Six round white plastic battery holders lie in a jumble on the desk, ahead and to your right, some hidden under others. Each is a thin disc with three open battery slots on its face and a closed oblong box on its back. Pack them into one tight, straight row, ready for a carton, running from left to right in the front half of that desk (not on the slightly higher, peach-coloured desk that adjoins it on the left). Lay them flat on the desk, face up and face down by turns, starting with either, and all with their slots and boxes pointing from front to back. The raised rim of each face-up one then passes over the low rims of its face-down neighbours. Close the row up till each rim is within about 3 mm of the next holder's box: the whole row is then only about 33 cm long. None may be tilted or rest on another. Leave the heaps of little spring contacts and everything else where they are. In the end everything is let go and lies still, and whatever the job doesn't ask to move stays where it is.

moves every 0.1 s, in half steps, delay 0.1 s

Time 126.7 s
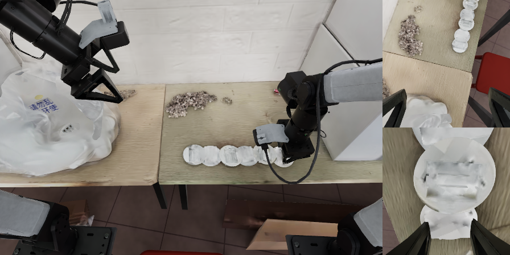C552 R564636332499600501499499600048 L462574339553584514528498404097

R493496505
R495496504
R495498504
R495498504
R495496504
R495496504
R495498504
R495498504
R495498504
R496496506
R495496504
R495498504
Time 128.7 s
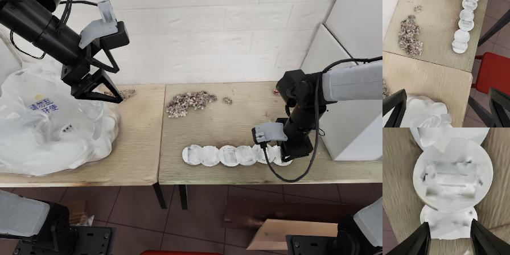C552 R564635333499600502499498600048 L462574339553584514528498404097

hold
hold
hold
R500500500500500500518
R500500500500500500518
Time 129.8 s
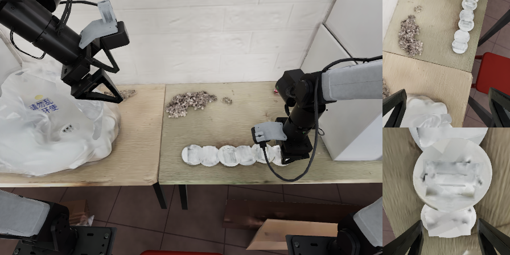C552 R564635333499600501499499600064 L462574339553584514528498404097

R496446500501502502500
R492424501502504506500
R467404499504516516525
R446396495505526526525
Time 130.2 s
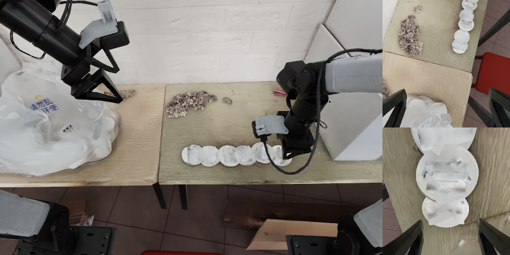C552 R563628335498600502501498600070 L462574339553584514528498404097

R428396489503536533514
R421396488501540539500
R417396489500544541500
R416394492500546541500
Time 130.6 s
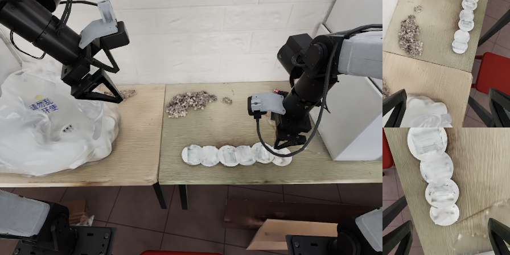C552 R552613336484598507515495599089 L462574339553584514528498404097

R428408493500542537500
R441424494501536532500
R465452495499526522500
R481470497500516515500
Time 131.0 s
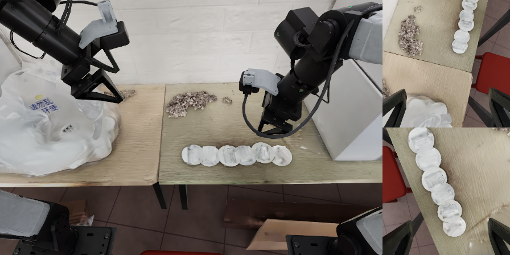C552 R541600335470595511535500594089 L462574339553584514528498404097

R492480501502508510500
R493482503505504507500
R493482505507502506500
R494482507509502505500
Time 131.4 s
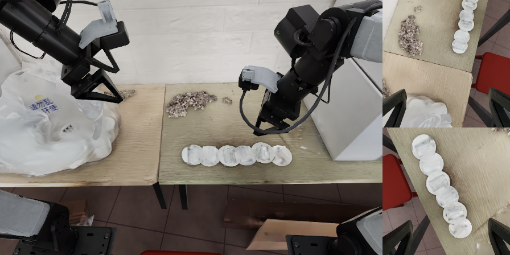C552 R540600334469594510538503593089 L462574339553584514528498404097

R494482507509502505500
R496482506509500505500
R497482508509500505500
R497482508509500505500
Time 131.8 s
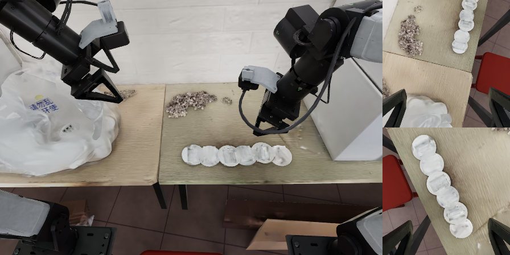C552 R540599334469594510538503592089 L462574339553584514528498404097

R497482508509500505500
R497482508509500505500
R497482508509500505500
R495482509509500505500
R497484508509500505500
R498488505506500504500
R498492505
R498494505
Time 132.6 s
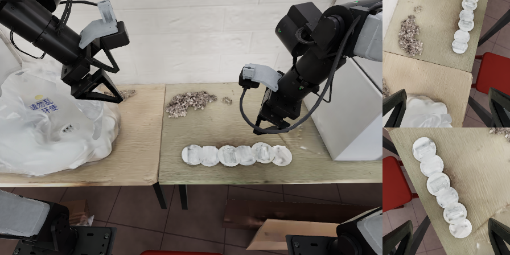C552 R540598334467594511538502592089 L462574339553584514528498404097

R498494505
R498494505
R498494505
R498494505
R498494505
R498496505
R500498504
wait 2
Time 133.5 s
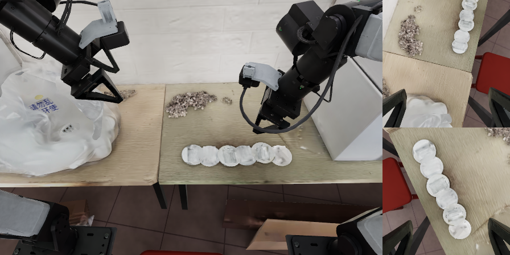C552 R539598334467593512538501592089 L462574339553584514528498404097

hold
R498516501501490493476
R497534499499482487476
R497568497498466475486
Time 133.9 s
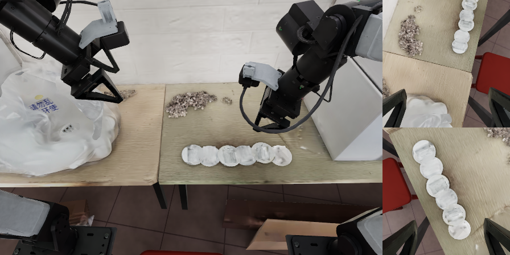C552 R539597335467593513536500593066 L462574339553584514528498404097

R498602494495452461500
R501626493492444451500
R509634490491440447500
R513628490494442448500
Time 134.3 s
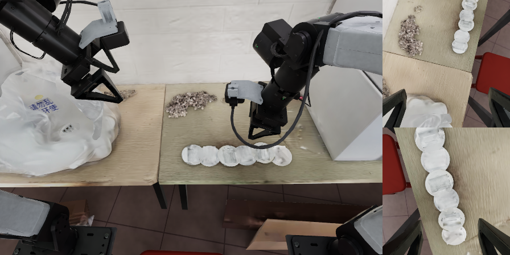C552 R536609334478597505516498599066 L462574339553584514528498404097

R516624491495444452500
R518612492498460464500
R521602493498474475500
R522582495499486483500
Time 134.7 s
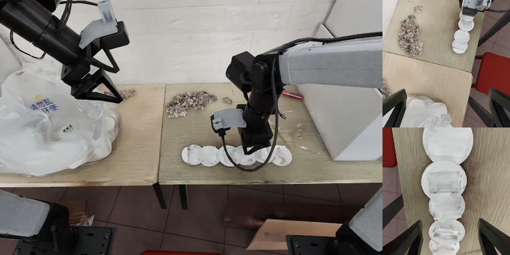C552 R535625334494600500492499600066 L462574339553584514528498404097

R518570497499490487500
R517556493497494488500
R517546489495496489500
R518538486495496489500
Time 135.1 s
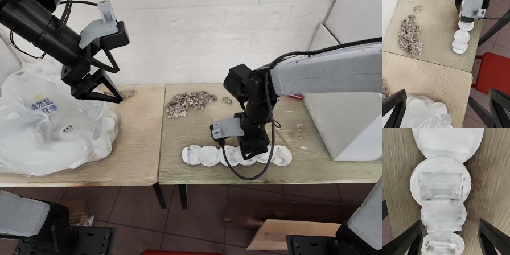C552 R536632336496600503488497599066 L462574339553584514528498404097

R519532483493496488500
R520530481492496486500
R521530478490496487500
R521528478490496487500
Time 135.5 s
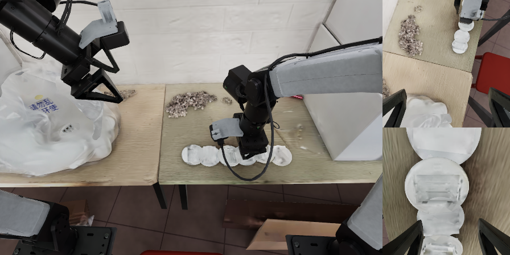C552 R536633336496600504488496599066 L462574339553584514528498404097

R519528479491496489500
R519528479491496489500
R521528478491496489500
R520528476490496487500
R520528476490496487500
R520528476490498487500
R520528476490498487500
R520528476490498487500
R520528476490498487500
R520528476490498487500
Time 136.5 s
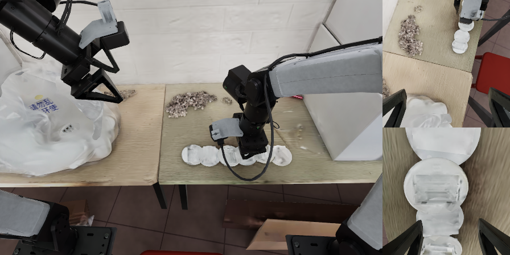C552 R536633336496600504488496599066 L462574339553584514528498404097

R521524478491498489500
R517516484494498492500
R510504492
R506502493
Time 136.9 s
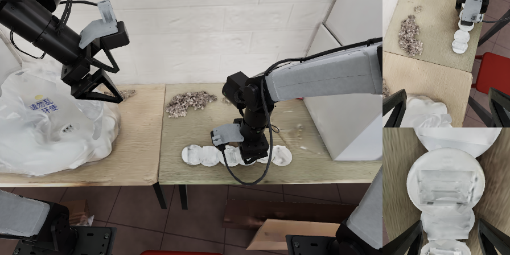C552 R537636334500600501487499599066 L462574339553584514528498404097

R504502494
R504502494
R506500493
R506502493
R506502493
R504500494
R504500494
R505500496
R504500494
R503500492
R505500491
R504500490
R505500491497500499474
R504498494497500499474
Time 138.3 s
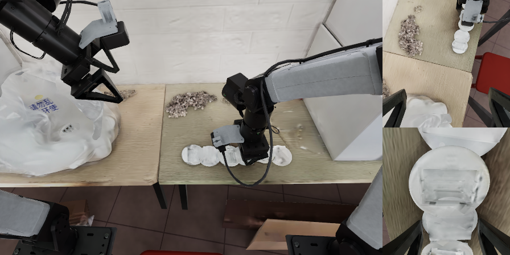C552 R538636333501600501487500599060 L462574339553584514528498404097

R502498495498500501486
R503498497498500501493
R502498495498500501493
R502498495497500499493
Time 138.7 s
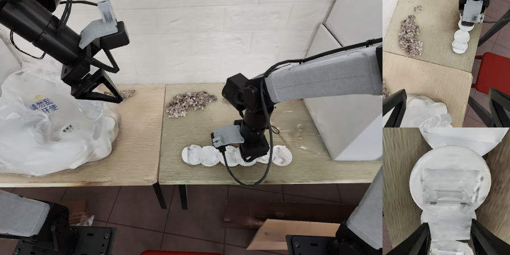C552 R538636333501600500487500599048 L462574339553584514528498404097

R502498495497504499490
R503498497498508501490
R503498497498514501490
R502498495497522499490
R502498495498524501490
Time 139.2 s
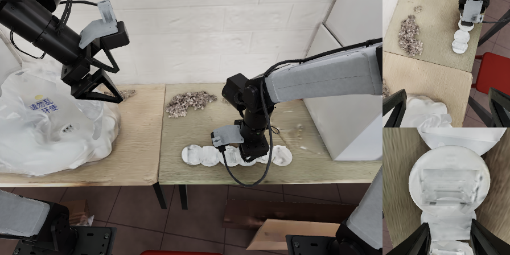C552 R538637333501600500489500599048 L462574339553584514528498404097

R503498497498522501490
R503498497498516501490
R503498497498510501490
R503498497498508501490
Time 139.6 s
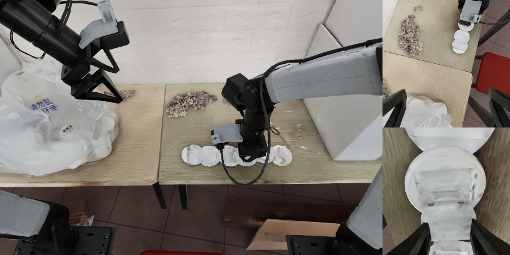C552 R538637333501600500498500600048 L462574339553584514528498404097

R503498497
R503498497
R503498497
R503498497
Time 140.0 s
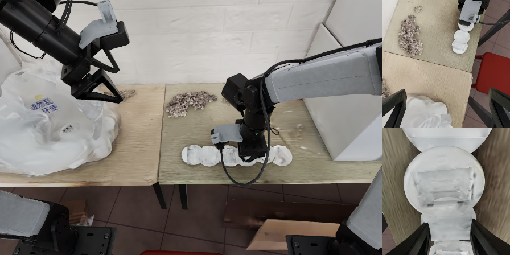C552 R538637333501600500499500600048 L462574339553584514528498404097

R503498497
R502498495
R502498495
R502498495
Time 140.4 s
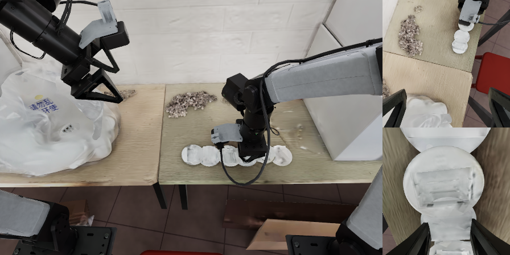C552 R538637333501600500500500600048 L462574339553584514528498404097

R502498495
R500498496
R500498496
R500498496
R500498496
R500498496
R500498496
R500498496
R500498496
R500498496
R500498496
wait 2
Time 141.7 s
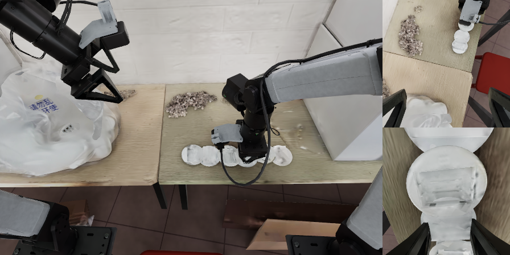C552 R538636332501600499500501600048 L462574339553584514528498404097

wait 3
R500498504
R500498506
R499498507
R499496509
R498496512
R498496512
R498496512
R498496512
R498496512502500499518
R499496513502498499518
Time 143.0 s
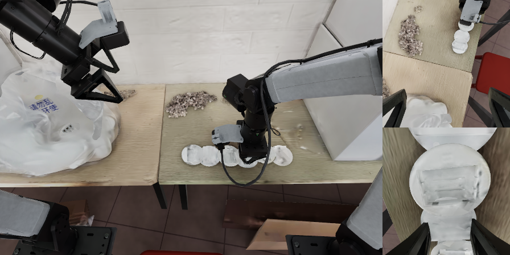C552 R538636332501600498500502600050 L462574339553584514528498404097

R496498512504498500513
R498500512
R498502510
R498502510
R498486510
R498472510
R498440512503502503500
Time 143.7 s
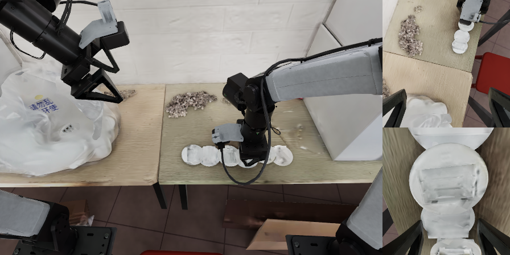C552 R538636332501600498500502600065 L462574339553584514528498404097

R497412514506506508500
R499384513510522524525
R503370507509536537525
R505364502509546546514
